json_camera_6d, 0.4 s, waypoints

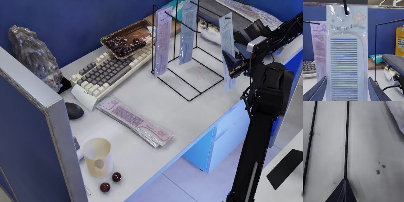R 308 -138 1338, -50 30 81, 75 -32 58, 4. L 254 -164 1112, -64 -66 39, 76 -45 47, 60. Camera 843, 0 -72 -70
{"right": {"position": [0.308, -0.138, 1.338], "rotation": [-0.433, -0.899, 0.068, 0.751, -0.318, 0.578], "gripper": 0.004}, "left": {"position": [0.254, -0.164, 1.112], "rotation": [0.132, -0.594, -0.793, 0.759, -0.455, 0.467], "gripper": 0.060}}

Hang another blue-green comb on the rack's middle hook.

{"right": {"position": [0.308, -0.138, 1.338], "rotation": [-0.433, -0.899, 0.068, 0.752, -0.319, 0.577], "gripper": 0.000}, "left": {"position": [0.182, -0.213, 1.172], "rotation": [0.276, -0.452, -0.849, 0.768, -0.428, 0.477], "gripper": 0.047}}
